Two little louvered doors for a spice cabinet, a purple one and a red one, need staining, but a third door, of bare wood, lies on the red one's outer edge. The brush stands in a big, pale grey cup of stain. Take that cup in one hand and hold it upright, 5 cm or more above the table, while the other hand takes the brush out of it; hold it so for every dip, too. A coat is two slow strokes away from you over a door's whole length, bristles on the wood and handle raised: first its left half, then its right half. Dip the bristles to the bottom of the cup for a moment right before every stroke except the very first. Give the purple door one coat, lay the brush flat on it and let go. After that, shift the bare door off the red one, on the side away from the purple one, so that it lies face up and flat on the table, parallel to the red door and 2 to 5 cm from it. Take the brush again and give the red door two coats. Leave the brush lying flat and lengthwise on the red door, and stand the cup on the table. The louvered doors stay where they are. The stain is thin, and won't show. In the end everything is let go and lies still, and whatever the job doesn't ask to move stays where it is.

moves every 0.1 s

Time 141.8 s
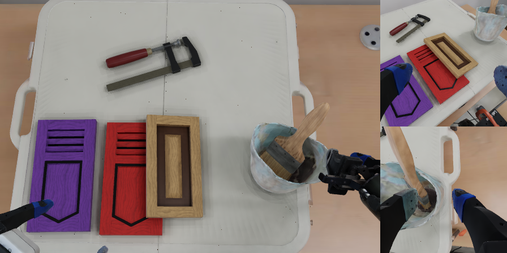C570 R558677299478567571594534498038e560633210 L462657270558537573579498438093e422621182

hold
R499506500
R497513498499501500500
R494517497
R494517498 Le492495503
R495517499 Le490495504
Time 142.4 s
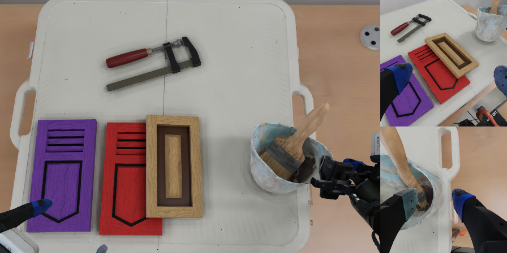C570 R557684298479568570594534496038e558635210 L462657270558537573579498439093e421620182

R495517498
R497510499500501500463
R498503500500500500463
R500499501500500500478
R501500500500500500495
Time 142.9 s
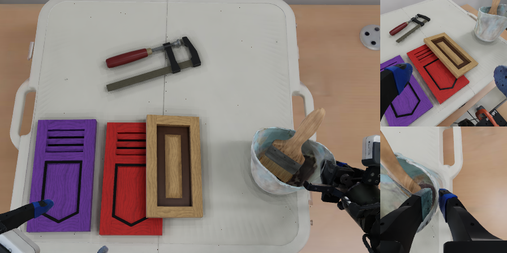C570 R555687298478567571594534497006e557636211 L462657270558537573579498438093e420620182

R502501499500501499495
R502501499500500499495
hold
hold
R501485500500500498495
R501470500500500496495
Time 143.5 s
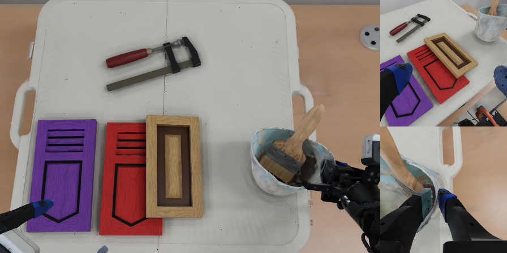C570 R555685298480569569595532495006e557635210 L462657270558537573579498438093e420620183

R500473500
R493470505503498500495 L506496507498498501494
R484466505502496501496 L512491513496497502494
R480462507503495501495 L516486516497497502500
R474473508503493501496 L518484519497496503491
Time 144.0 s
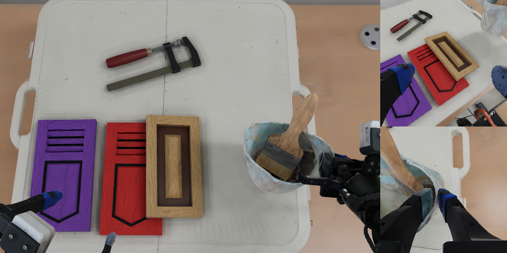C570 R550673298479571568595530499006e559634209 L466655274553544572582497442086e421623186

R466485509503491501496 L520484521495495503491
R459491509502490502495 L523480523496496502495
R470492507502493502496 L516484517499498501500
R470492508503493502496 L516484517498498502491
R465493508502492501496 L517486519494495504491
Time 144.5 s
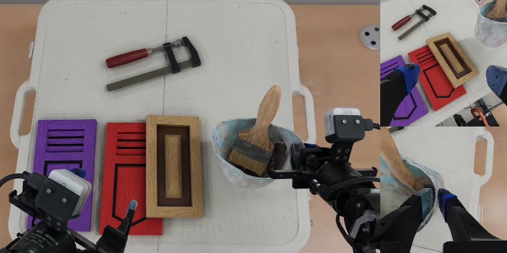C570 R539671300473571566596528509006e558635213 L472651281545554571586497448075e425633197

R456493508502490503496 L523478524497495502495
R469493507502493503496 L517483517
R471493507502493502496 L516485516498498501491
R466495508502492501496 L516488518494495504491
R457495508502490502496 L523481524495496503494
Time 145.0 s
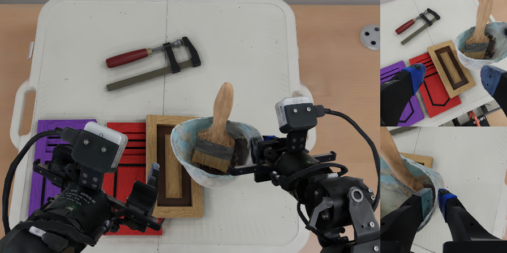C570 R521671303463570561593529523006e553638219 L481643291535563570590498457062e437641218

R470494506501493502496 L517486516497498501500e513499540
R474494506501494502496 L516492519498498501494e509495534
R475494507502494502496 L514501521496497504494
R471494505501493502496 L515500523496497503500
R478495504501494502496 L513500517497499501500
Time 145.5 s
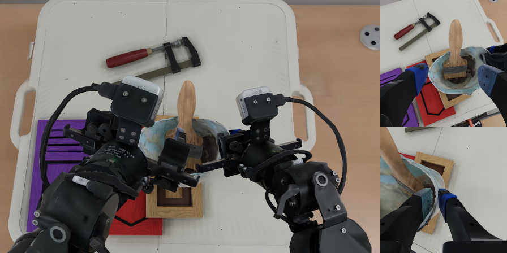C570 R509671305457570557590529532006e549639224 L489641301530567568592499461056e444640234

R487494504502497502496 L508504513e497493518
R494495503 L505507509e491493513
R496495502 L501507509
R495495502 L502505508
R495495502 L502505507
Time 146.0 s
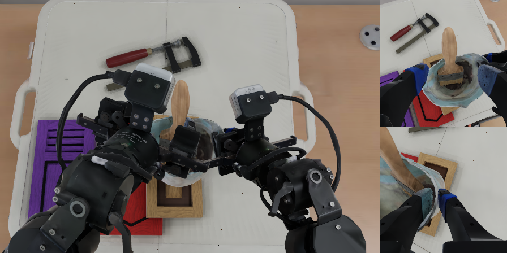C570 R508671306457570556590529533006e548639225 L491644305529568567592499462056e443638238

R495494502 L502504506e495496507
R497495502 L503504505e494495508
R497496501 L500504507
R498497501 L500503505
R499498500 L500501502
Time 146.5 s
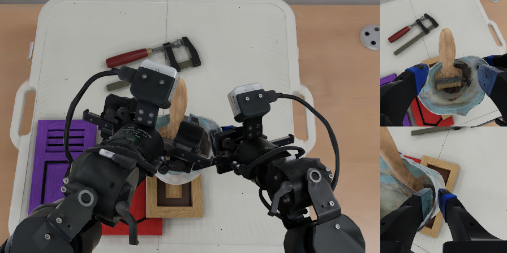C570 R507670306456569557589530534006e548639226 L492646307530568567592498461056e442637240

hold
L501498501
L501498501
L501498502
hold
hold
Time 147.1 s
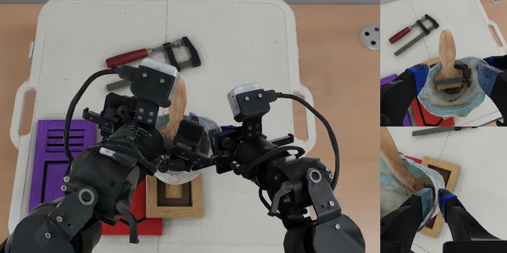C570 R507670306455569557589530534006e548639226 L492646307529568567592499461056e443637240

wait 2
R500501500498500502496 L502506506497494503500
R501502501496500504496 L504512512495489505500
R503502502494501504496 L510518516493489505500
R504501503494501504496 L510522519493488505500
R502500502497501503496 L508522518495493503500
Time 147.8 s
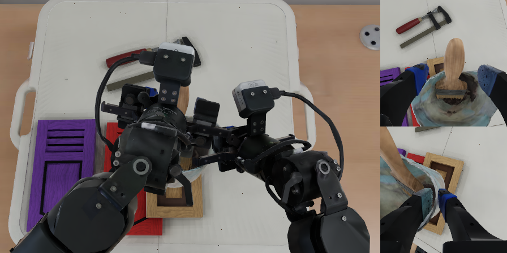C570 R507670306451570552587537532006e548638227 L495653315512575566597504478056e451635245

R501499502 L506520516
L501512510500499500460
L500504504500499500460
L502499501500500499460
L501499501500500499474
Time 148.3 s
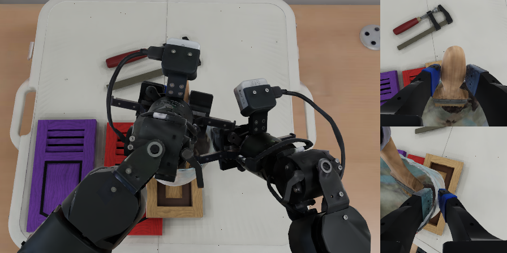C570 R507670306451570552587538531006e547638227 L495658318510575565598505479027e453634246

L501499500500500499474
L501499500500500499474
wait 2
L500487494506499498490
L499475488512498496490
L498469483515499495490
L496470480514500496490
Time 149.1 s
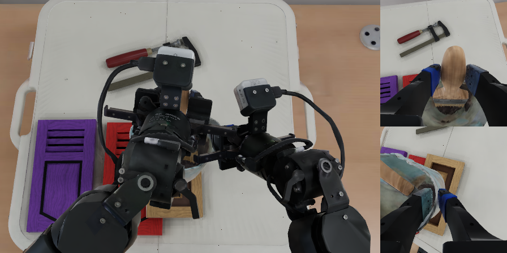C570 R507670306450569552587539531006e547638227 L495647314513563576598501482027e451636243

L497474483511500497490
L501472488507505498490e499504492
L502469492503509499490e500500500
L500463495503509498490
L500473498503506499490
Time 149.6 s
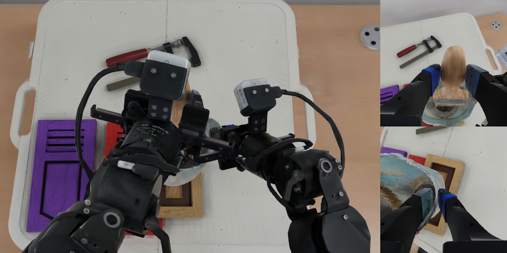C570 R507670306450569552587539531006e547638227 L496633309525555580596499471027e449637242

L498473500502507500490
L497470498499510501490
L496459500502511500490
L481470497500506501490e476481521
L466485494497502503490e455477516
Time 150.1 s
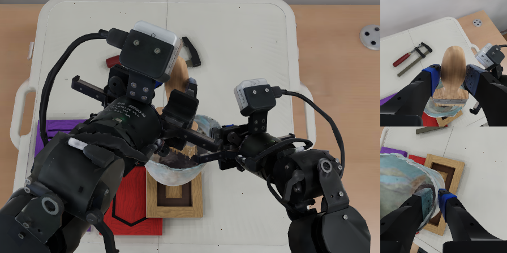C570 R507670306450569552587539531006e547638227 L494621306539558572589497455027e444631249

L464493496497499505490
L465500496497497505490
L466507493496497503490
L462511493495495504490
L465517493495494503490e468493482
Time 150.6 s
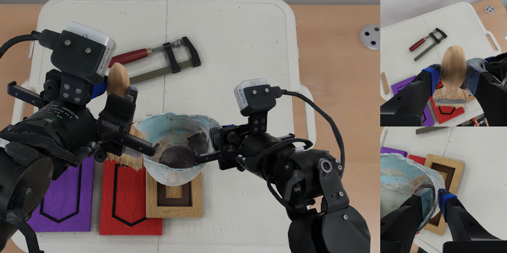C570 R507670306450569552587539531006e547638227 L478623304533565569591499458027e427626248

L466521493495493502490e469495478
L466524494495493503490
L478516496497495502490
L480518496498495501490
L477523495498494500490e483498476
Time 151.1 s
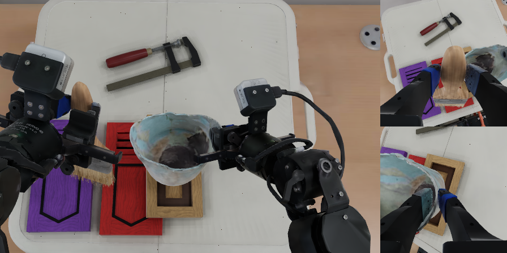C570 R507670306450569552587539531006e547638227 L466632302526569568594497467027e417625238

L471530494496492501490e483497473
L479521496497494502490
L480521496496494501490
L476524496497492501490
L470531494496491502490
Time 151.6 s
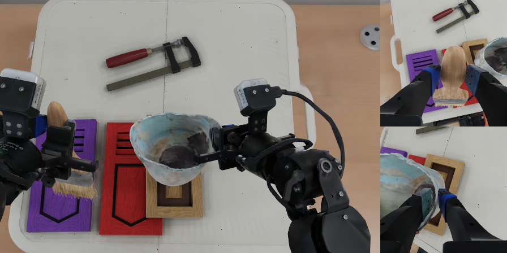C570 R507670306450569552587539531006e547638227 L455643301518572567597496478027e412625228

L480523495496494501490
L479522495496494501490
L476524496497493501490e502506481
L471531493496492502490e503507479
L481522495497494500490
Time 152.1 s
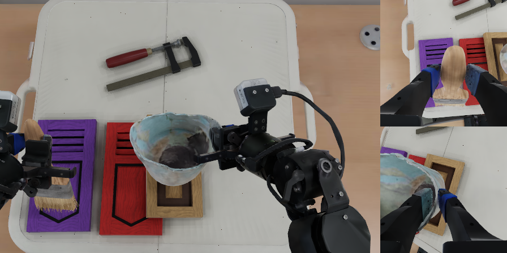C570 R507670306450569552587539531006e547638227 L444655299510576565599497489027e412627220

L482522494497494500490
L480522496498494500490
L479525494496494501490
L483520495497495501490
L488513496498497500490
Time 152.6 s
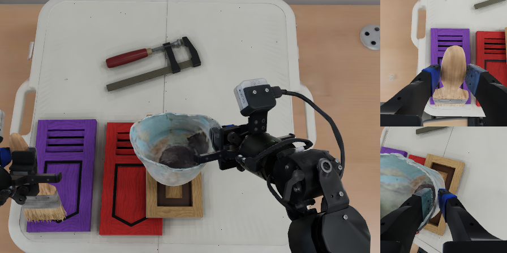C570 R507670306450569552587539531006e547638227 L436664297504578563600497498027e412627215

L493512497
L495511499499498501490
L496512498
L497510498
L497510498
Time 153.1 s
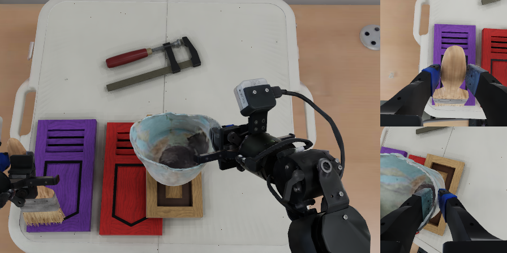C570 R507670306450569552587539531006e547638227 L434668297503578563600496500027e413628214

L497509498
L498510498
L498509498499499500490e505504498
L499506498
L499502498
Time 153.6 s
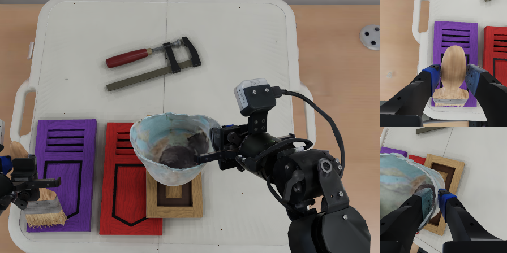C570 R507670306450569552587539531006e547638227 L434671297503578562600496501027e414629213

L498501499
L498501499
hold
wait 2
L499505499499501502504
L498509500498502503500
